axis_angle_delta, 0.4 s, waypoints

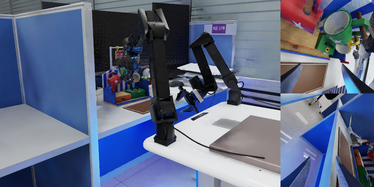R 190 -72 -1, 17 93 -33, 59 18 79, 50. L 416 33 140, 48 -47 -74, 18 -77 61, 85. Camera -442 910 365, 65 -71 -25, -74 -68 0

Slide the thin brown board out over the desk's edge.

right position: 0.3 0.0 0.3; rotation: 0.05 -0.82 -0.57 1.8; gripper: 5.0
left position: -1.9 -1.5 -7.8; rotation: 0.93 0.12 -0.35 29.4; gripper: 8.6
